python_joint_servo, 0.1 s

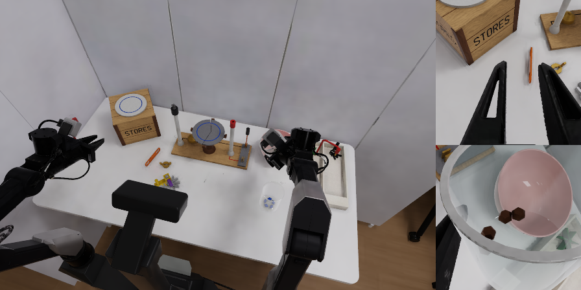R joints 2 103 -76 13 19 -52, 441 -262 202, 70 35 -62, 69 -57 45, 84. L joints -1 63 -48 9 -8 3, 283 299 277, 89 -17 -42, -18 -98 1, 28. Camera -138 -195 965, 57 14 -81, 24 -97 0
right.servo_j([0.033, 1.795, -1.330, 0.224, 0.338, -0.903])
right.gripper.move(0.084)
left.servo_j([-0.017, 1.098, -0.844, 0.153, -0.145, 0.051])
left.gripper.move(0.028)

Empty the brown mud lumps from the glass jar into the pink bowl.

right.servo_j([-0.111, 1.918, -1.599, 0.472, 0.381, -1.159])
right.gripper.move(0.044)
left.gripper.move(0.029)
